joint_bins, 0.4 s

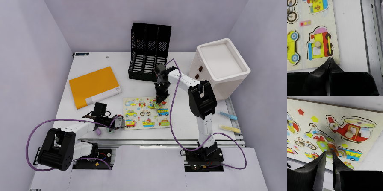R joints 29 121 94 -57 -14 26, 318 -67 50, -3 26 -97, 5 -96 -26, 12. L joints -14 69 17 -14 55 70, 162 142 25, 4 -85 -52, -99 4 -14, 0. Camera -169 9 957, 51 2 -86, 0 -100 -2

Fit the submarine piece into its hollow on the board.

134 125 123 114 125 75 0 128 129 129 127 128 129 0
